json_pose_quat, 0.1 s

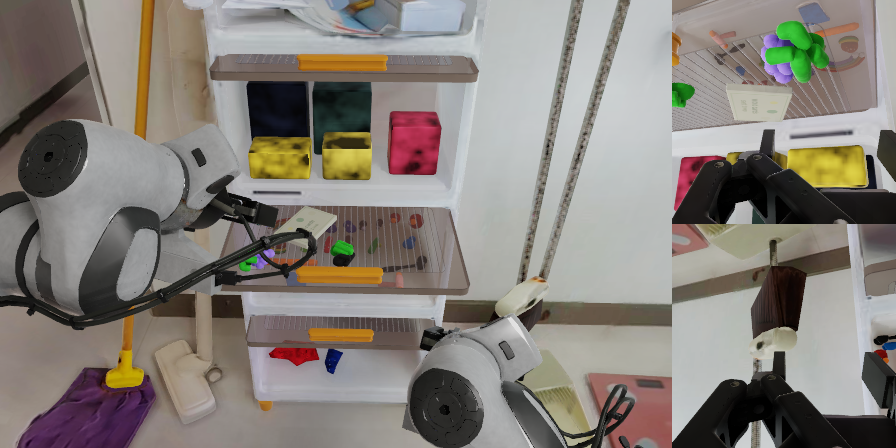R 258 -163 338, 77 -31 -55, 38 92 2, 61. L 321 180 527, 73 -30 -62, 37 93 0, 79. Camera -322 33 947, 83 2 -56, 3 -100 0
{"right": {"position": [0.258, -0.163, 0.338], "rotation": [0.465, 0.177, 0.863, -0.082], "gripper": 0.061}, "left": {"position": [0.321, 0.180, 0.527], "rotation": [0.427, 0.171, 0.884, -0.085], "gripper": 0.079}}

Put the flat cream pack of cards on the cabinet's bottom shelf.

{"right": {"position": [0.249, -0.191, 0.346], "rotation": [0.422, 0.187, 0.883, -0.089]}, "left": {"position": [0.339, 0.136, 0.516], "rotation": [0.433, 0.202, 0.872, -0.103]}}
